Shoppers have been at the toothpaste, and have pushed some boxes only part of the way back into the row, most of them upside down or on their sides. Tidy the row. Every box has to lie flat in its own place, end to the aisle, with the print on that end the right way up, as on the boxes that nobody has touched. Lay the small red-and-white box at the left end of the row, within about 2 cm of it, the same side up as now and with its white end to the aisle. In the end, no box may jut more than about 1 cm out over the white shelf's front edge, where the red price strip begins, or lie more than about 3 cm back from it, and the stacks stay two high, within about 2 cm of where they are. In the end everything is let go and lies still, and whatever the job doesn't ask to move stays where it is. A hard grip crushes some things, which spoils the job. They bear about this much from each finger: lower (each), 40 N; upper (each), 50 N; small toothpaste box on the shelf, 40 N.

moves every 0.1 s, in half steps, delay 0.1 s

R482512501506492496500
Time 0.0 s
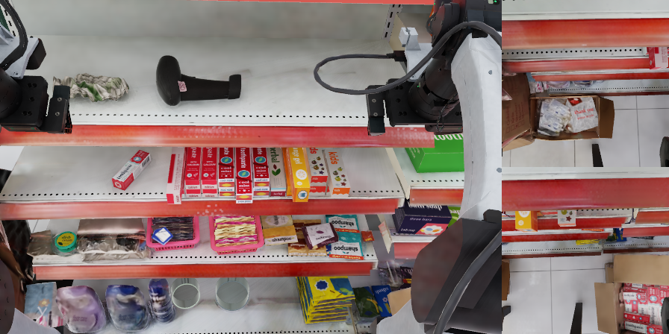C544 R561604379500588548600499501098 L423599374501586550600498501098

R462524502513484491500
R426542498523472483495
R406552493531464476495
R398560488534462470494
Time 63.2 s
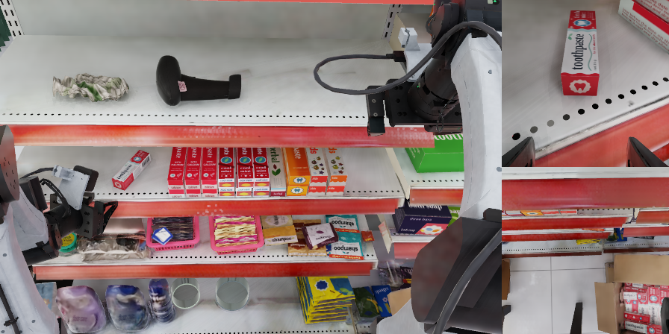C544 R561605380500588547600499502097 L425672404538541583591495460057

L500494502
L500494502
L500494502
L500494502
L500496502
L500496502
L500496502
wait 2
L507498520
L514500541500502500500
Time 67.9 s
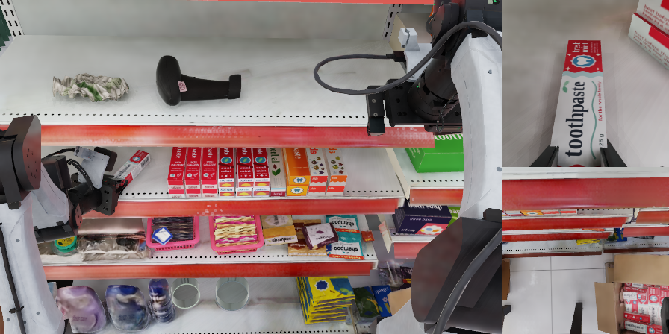C544 R561605380500588547600499502097 L430673419539540583591497459023

R486512497506488500500
R472524496510478501500
R445548489516458503495 L499484482
R423560484524442505495 L500468466502502500500
R405570479526428509493 L502466430
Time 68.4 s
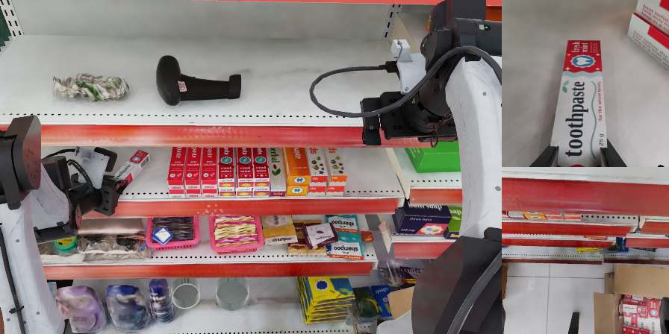C544 R557612380494583555599498514093 L430673417539541583591496459023

R397572478523422511494 L503464410504506500500
R395574480523420515493 L504464396508508502500
R391574480523418517495 L508464394510512505500
R389572476523416521493 L528454395512530505500
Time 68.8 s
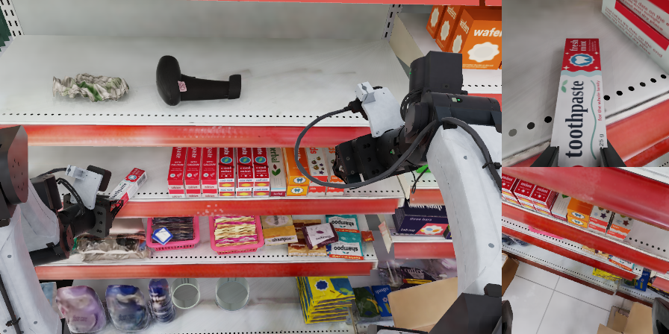C544 R546623379473575560590498543086 L431673401540543581591493459023

R389570472523416523494 L542444398514544505500
R390568470523416527493 L563430407520564505500
R390566468520416529495 L581420412526580505500
R390568466516416533493 L594418431532590506500
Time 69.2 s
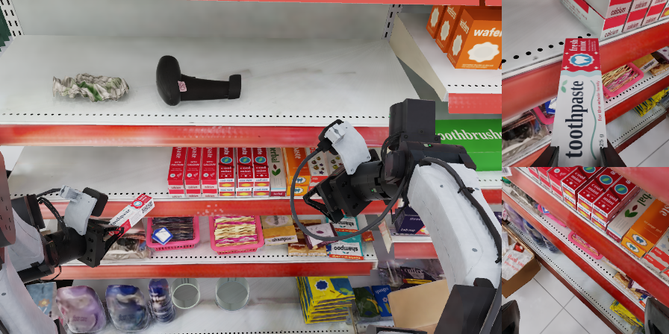C544 R530638378441563550564499577076 L441671379561548563578480441023

R392570464514416535495 L590408461546594507500
R394566462512418537493 L589410487554594507500
R396564460510420539495 L597422493556596503500
R410550461508430537494 L586442499548582501500
